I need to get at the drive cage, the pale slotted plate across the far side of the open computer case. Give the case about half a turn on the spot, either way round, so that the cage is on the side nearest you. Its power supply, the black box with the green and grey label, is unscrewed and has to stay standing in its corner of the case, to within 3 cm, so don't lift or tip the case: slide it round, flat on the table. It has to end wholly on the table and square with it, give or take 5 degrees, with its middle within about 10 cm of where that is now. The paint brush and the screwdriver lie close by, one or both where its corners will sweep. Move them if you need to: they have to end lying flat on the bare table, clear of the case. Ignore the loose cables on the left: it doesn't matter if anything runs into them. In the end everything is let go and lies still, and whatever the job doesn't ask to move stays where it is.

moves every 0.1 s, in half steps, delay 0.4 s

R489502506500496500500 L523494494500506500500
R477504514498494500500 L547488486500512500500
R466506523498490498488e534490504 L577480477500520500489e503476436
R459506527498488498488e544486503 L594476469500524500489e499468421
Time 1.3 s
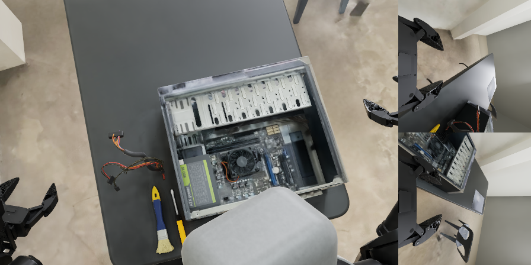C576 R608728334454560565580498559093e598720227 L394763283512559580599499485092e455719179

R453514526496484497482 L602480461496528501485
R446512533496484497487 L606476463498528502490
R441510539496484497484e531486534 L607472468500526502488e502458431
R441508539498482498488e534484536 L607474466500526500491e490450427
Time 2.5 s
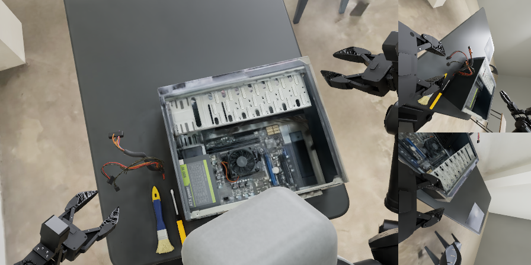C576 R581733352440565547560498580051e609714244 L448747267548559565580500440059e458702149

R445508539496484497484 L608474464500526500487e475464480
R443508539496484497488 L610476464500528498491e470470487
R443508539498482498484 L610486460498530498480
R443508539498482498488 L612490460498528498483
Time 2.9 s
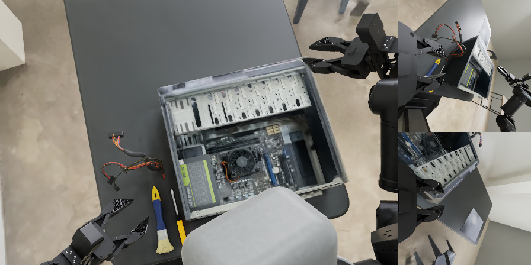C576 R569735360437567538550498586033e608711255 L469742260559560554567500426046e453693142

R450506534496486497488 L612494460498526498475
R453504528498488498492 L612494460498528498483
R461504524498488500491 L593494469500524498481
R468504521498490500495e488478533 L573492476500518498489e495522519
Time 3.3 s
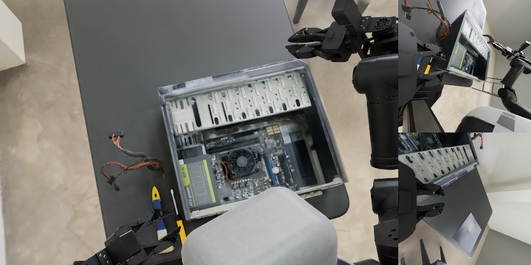C576 R558737368434569529539499592016e604707266 L490738253568560541551501414029e448688141

R482502511 L539496486500510498500e507514509
R495500503 L517494497
hold
hold
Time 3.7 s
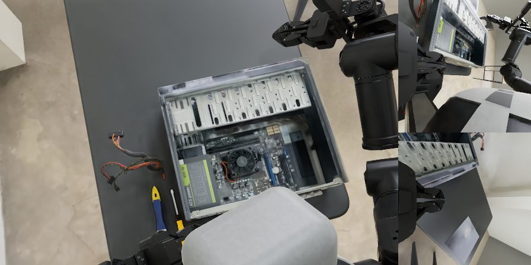C576 R549738373432570522531500595000e600702275 L509738246574561529536500407002e442690144

hold
R501520506500502500500 L494518509
R502538511 L489538514
R499556504498502500500 L490556512
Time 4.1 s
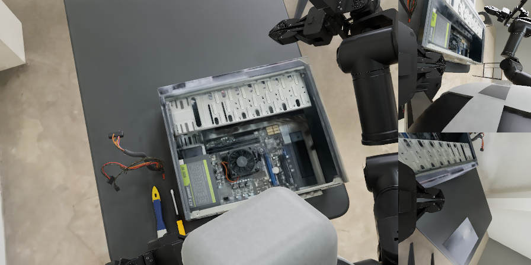C576 R548738374432570521530500595000e599701277 L513738244575560527533500406000e443691145

R498564502 L493564507
R498558489 L496554510
R502548478 L495542517e511524516
R505528472 L496524526e513528520
R505516470 L495514530
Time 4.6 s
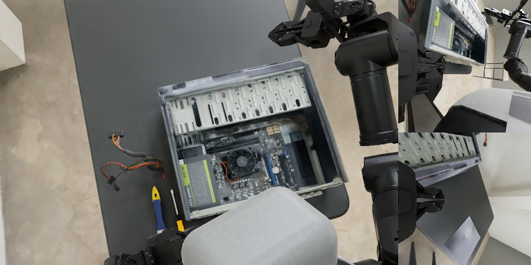C576 R549746376433570523531499595000e599702276 L511746247575560527533500406000e443694146

R510506479 L495504528
R513504486 L493500529
R519502493 L487500538
R524506492 L486498544
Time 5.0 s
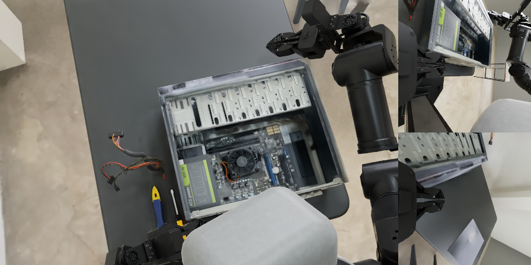C576 R549754373433571522531500595000e599704273 L511753250576560526533499406000e444698150

R529510495 L487496551
R533512496 L487496553
R535514498 L487494553504496503500
R535514498 L487494551503496505500
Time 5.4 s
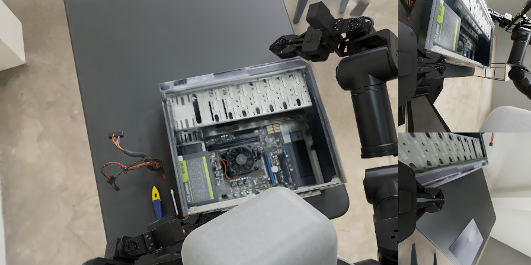C576 R552753372433570523531498595000e601705271 L510754253576560524532498405000e444702154

R535512498 L485494550503496507500
R537510498 L485494552503494509500
R537508498 L485494554502492513500
R537508496 L487494553500492512500
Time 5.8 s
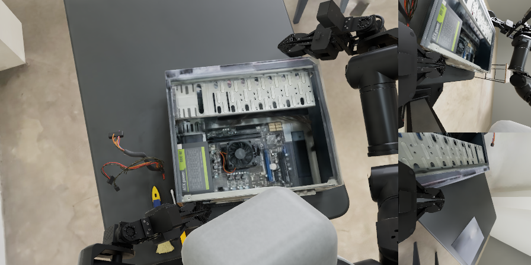C576 R558753373433570524531498595000e603704272 L508754261575561525533497406000e444707161

R536508494 L489492553500494512500
R536508492498498500500 L487492555500494514500
R537508488498496502500 L484494558500492514500
R537506486 L486496558500492514500
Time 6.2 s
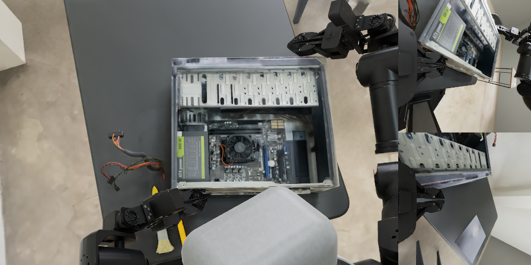C576 R564753373433570523531499595000e605702273 L506755268570567526537497407000e444712169

R540508478496498501500 L484496558500494514500
R539508472498496502500 L480496555498494514500
R541510460 L474498558497492516500
R541510452497500504500 L471498562497492518500
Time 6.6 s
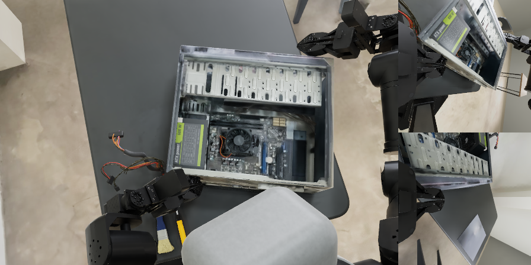C576 R571753373432570522530498595000e608700273 L502756277562574526541497409000e443716181

R542510444497506504500 L471498564497492518500
R542510442497510504500 L473498564495492517500
R541510440497516504500 L475500565495492519500
R541512438497524504500 L476498567495492519500
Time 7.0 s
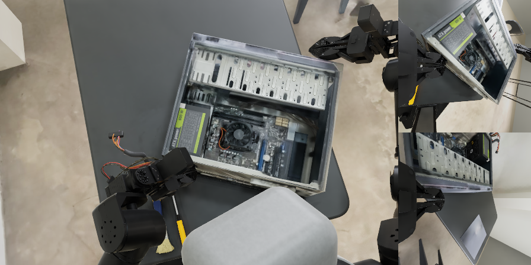C576 R579752369431569522529498596000e613700269 L498757286553581525546497411000e441718197

R537512435499526504500 L480498568495492515500
R532512430499524506500 L484498568496492513500
R528510430499524506500 L491496567496492510500
R526510429499526506500 L495494566499492506500
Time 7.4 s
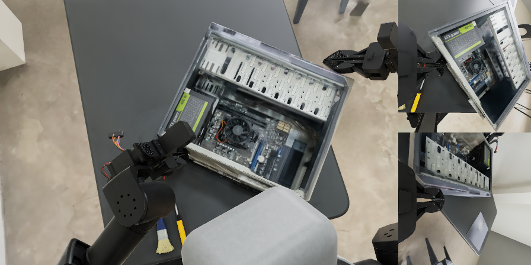C576 R589752360432567530539498592000e618705256 L492758297540589522552498415000e439716215

R521510426499524506500 L499492567502492502500
R517508426499522506500 L501492565504492501500
R511508425499518504500 L505492564504492501500
R507508424501512504500 L510492563502492498500
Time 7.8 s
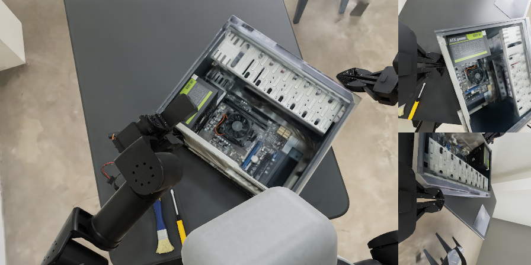C576 R597752349438564545557498582000e618710237 L488759310531593520558498418000e441712230

R501508425501504506500 L514490559502494498500
R495508424499500506500 L517490558502496498500
R491508423e498480427 L519490556503496496500
R484506424499498506500e503472423 L521490556503494494500
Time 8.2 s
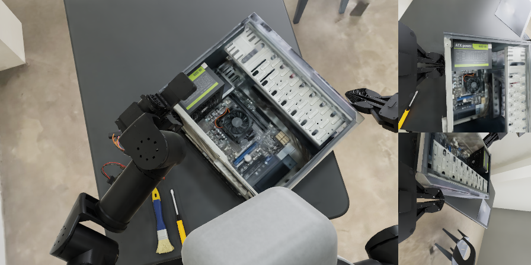C576 R601752336444562555569498572000e612713219 L487759322528593523563500423000e447710238

R483506424 L527488555508496489500
R480506426499498504500 L531486554513496486500
R474502427501498506500 L536488551511496486500
R472502428501498506500e500454427 L539490547509496485500e522492514
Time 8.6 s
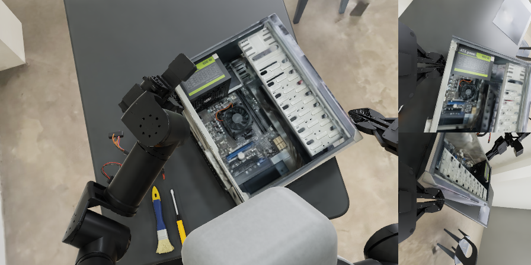C576 R602753323444559557570498571000e609712205 L487759333527593525568500426000e453708244

R467502430e510444427 L543488546511498486500e516490515
R462506427 L545486546510500488500
R455504429499496504500 L547486545510500488500
R455502433e494446440 L549486545510498488500
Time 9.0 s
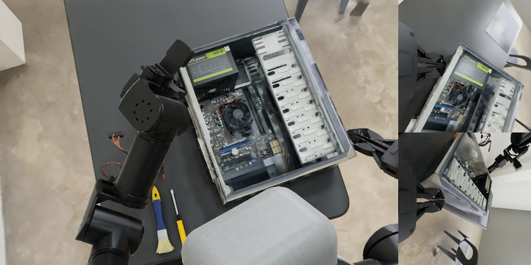C576 R599753310443557559571498571000e606707192 L490758344531589534572501430000e459707247

R454502437e507438444 L552486541508500489500
R452502435495496503500 L552488539508502489500
R454500446497498506500 L552488531508502491500
R459498456e507452469 L549492523505502493500
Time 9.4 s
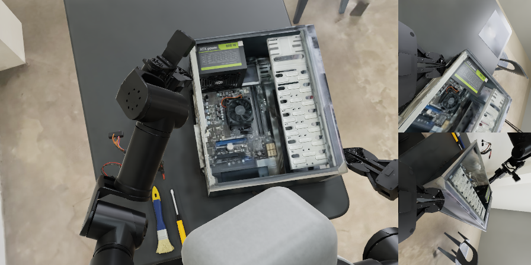C576 R594753297443556559571498571000e604698179 L494757354535584542575501434000e461705250

R467498470e530452481 L544492514503504494500
R470498475498494502500 L539492507501506494500
R476498486 L535494500501506496500
R481496493e510490500 L531496497501506496500
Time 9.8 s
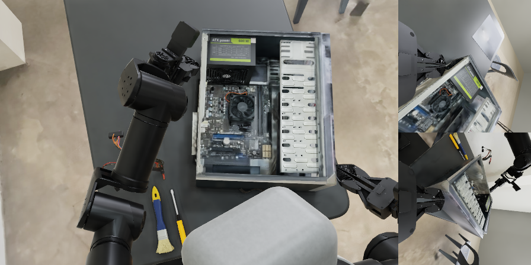C576 R589754287443556560571498570000e603689171 L499756362538580547577501436000e461701254

R484496497e510494502 L530496493501506496500e497496504
R484496497 L530496493499506496500
R484496497 L528496493499506496500
R484496497 L530496493499506496500
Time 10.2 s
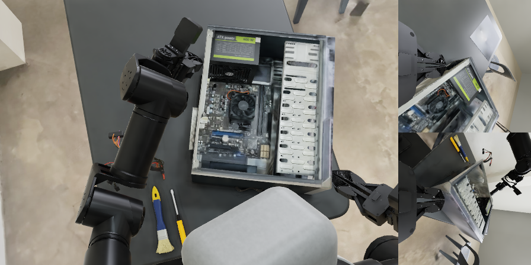C576 R586754284443557559571499570000e606683168 L501756365538579548577502437000e460700256

R484496497 L530496493499504496500
R484496497 L530496493501504496500
R484496497 L530496493501506496500
R486496498 L530496493499506496500
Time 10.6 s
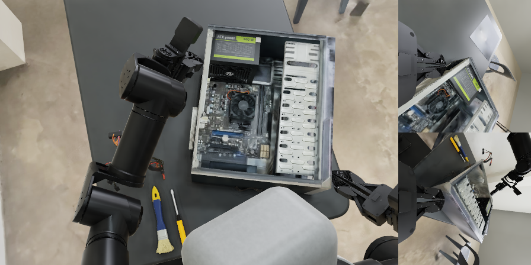C576 R586754284443557559571499571000e607682168 L501756365538579548577502436000e459699256

R486496498 L530496493499506496500
R484496497 L530496493499506496500
R499492496 L517494493499504496500
R511490496 L505490495501504496500
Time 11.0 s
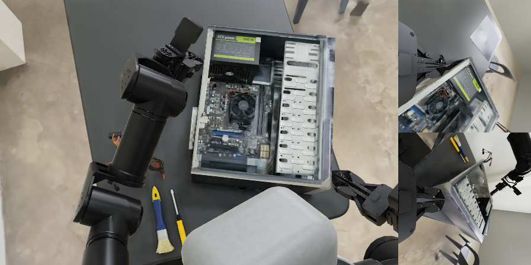C576 R586754284443557559571499571000e607682168 L501756365538579548577502436000e459699256

R526480513e554476517 L491480484501506494500
R542478529498498498500e575472527 L474474473501506496500e444502484
R538470551495494495500 L464466451502508498500e426508471
R532460576497494495500 L462456435504510501500
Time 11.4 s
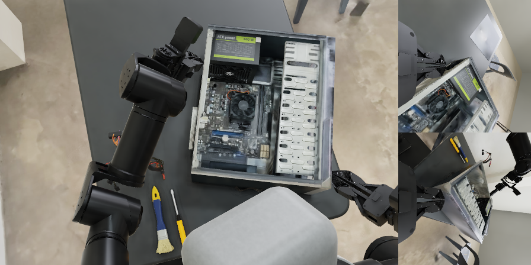C576 R586753284441556558570500571000e609681169 L501755365539579548577501436000e458699256

R522444599501492494500 L476452417502512498500
R521446605499494494500 L481450410502514498500
R509452611499494494500 L486456404504514499500
R501462616501494494500 L495466400504512499500
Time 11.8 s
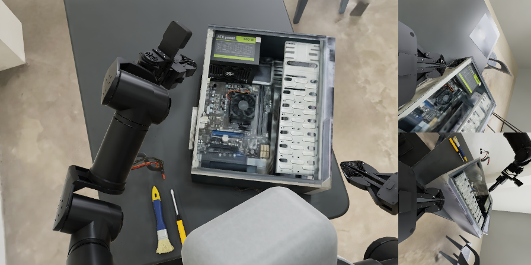C576 R593748291440558555569501572000e621679176 L496749357544577546573499432000e448700251

R487478624501494496500 L513482389503514496500
R474490627499494496500 L522492382503514496500
R468494630497492495500 L529502377503514496500
R466496630497492495500e511512652 L533502376503514496500
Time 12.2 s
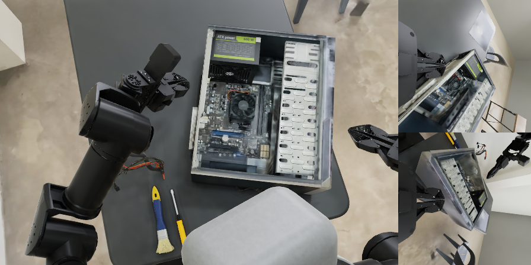C576 R596739312441562552566500575000e634684195 L493739338549576543566499425000e435704240

R468498630499494496500e495506649 L532502374501512496500
R463494632499494496500 L531502376500512498500
R467494632497494495500 L533502376502514498500
R469494635497494495500 L534502374503514496500
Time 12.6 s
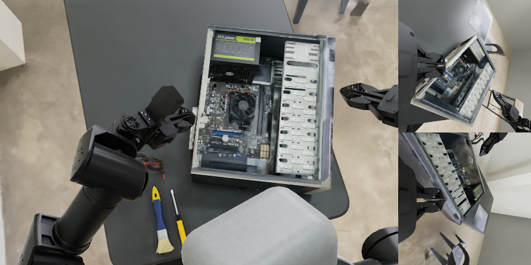C576 R592738338441565548563500578000e642686224 L498738315555573540558500419000e429708225

R467494632499494496500 L531504377501514496500
R464490630501494496500e409504627 L531504379501512496500
R466492606e413498603 L525502403500510498500
R471490584498498500500 L522502419498508498500
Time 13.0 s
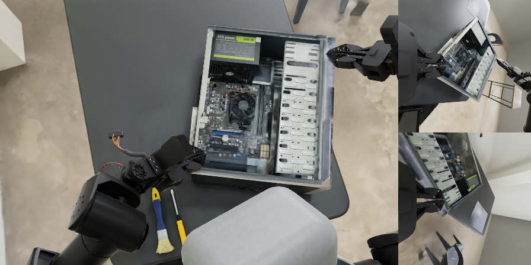C576 R585739364441568543559500581000e638685253 L505738290560571535551500414000e426710207

R488494545 L511500459
R493494515 L505502483
hold
hold
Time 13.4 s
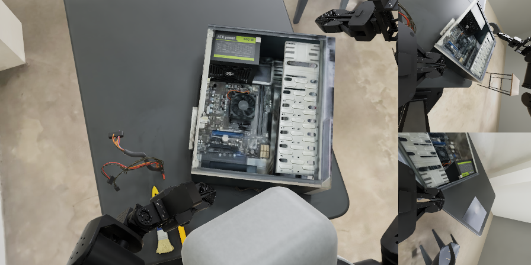C576 R580739387441570540556500583000e623685275 L511738269564570531544500410000e423708191

hold
R498508514500506500500 L496508524499498508500
R497514530498512498500 L496514548496496513500
R496544524498508500500 L500540547498498510500
R496568513500504500500 L504568525
R503574496 L499578506
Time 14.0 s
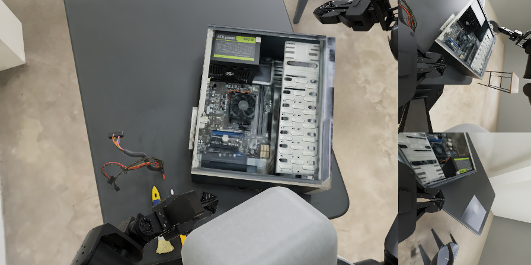C576 R579738391442571540557500582000e618684281 L511739266564570530543499410000e422707188

R498558487 L497566504
R499536482 L498538512
R500522478 L497522516
R504504478 L497506520498498502500
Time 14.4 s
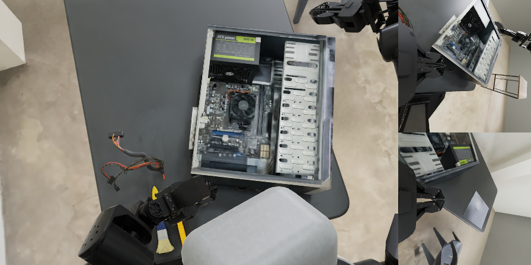C576 R579748395445571543561500579000e613685283 L512747274560574531544501410000e424709196

R508500477 L495502519
R512506467500498502500 L487498526501498504500
R515514460498496502500 L478498535503496505500
R523522447496494501500 L469496541503496507500
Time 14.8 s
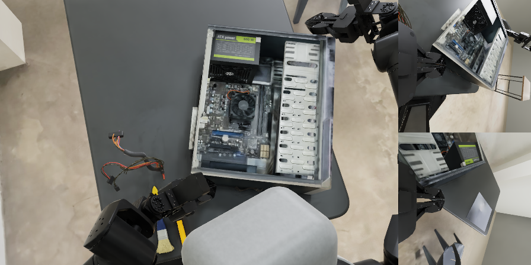C576 R578754392445571543561500579000e614688280 L511755275560575529544499410000e424709195

R525524437495494503500 L462496542501496508500
R529526428495496503500e534520443 L458494546500494510500
R529528424493498503500e535520439 L458494544500494510500
R528530422493500505500 L460496544500494512500
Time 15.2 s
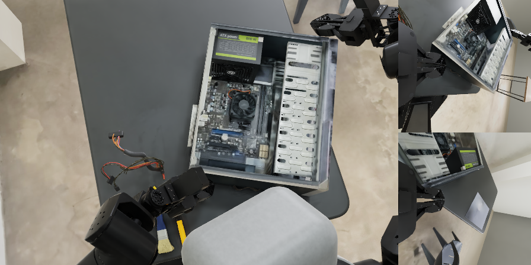C576 R581750389443569546560497580000e619690275 L509756277558577527545497410000e424709199

R526528421495502503500 L462496544498494512500
R524528419495502503500 L466496547498496512500
R520526416495502505500 L468494547498496510500
R516524418495502505500 L470494548498496510500
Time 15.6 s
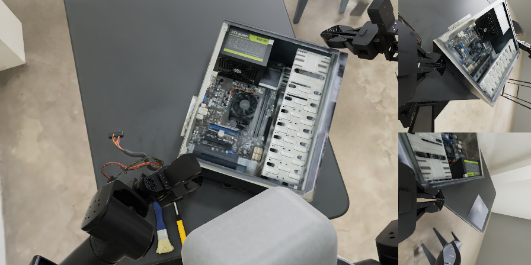C576 R588750379441567546560497580000e627691265 L501757283552582526548498412000e423708205

R512522417497502506500 L472496546498496512500
R510518418 L475496549496496511500
R508516420497502506500 L478494547496496511500
R503512423499502506500e501514421 L479494549496496511500
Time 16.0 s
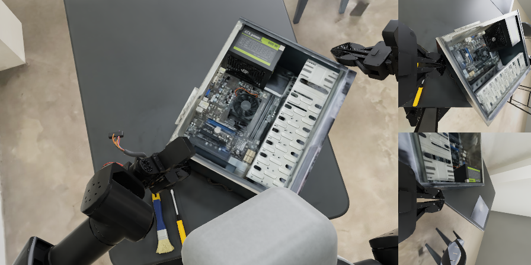C576 R594751367442564549563497578000e635691251 L493758289544587524551498414000e422706215

R503512421499502506500e495516420 L479498549497500508500
R495510446497500506500 L490492537501496508500
R493508448497500506500 L494490535500496510500
R492504438499502506500 L493492541496496511500e484422584
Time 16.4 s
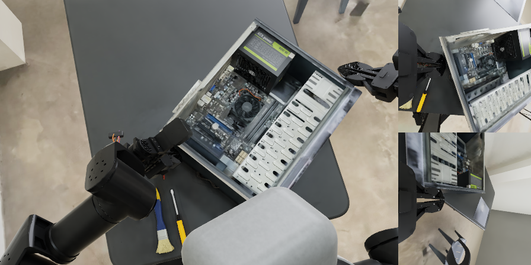C576 R598752355442563552565497576000e639691237 L487759297535591520554498416000e422703226

R489508423499500508500 L484486558498492510500e493430578
R485508420499498508500 L480484568501492508500e504450560
R485508422499498506500 L488484569504494503500
R484508424501496506500 L497488556
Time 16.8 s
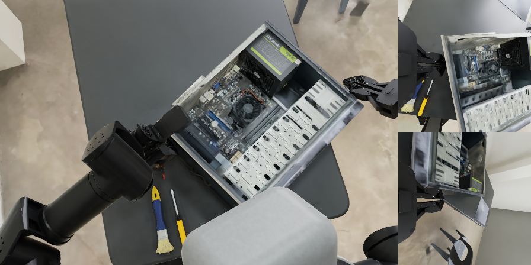C576 R601752345443561555568497574000e638693226 L484760301530594517555498417000e420696234

R480506426501496506500 L501490553505498497500
R476506425499496506500 L501490555505496497500
R474504427499496506500 L503490553
R472502428499496506500e468498438 L505490552505498497500e507468530
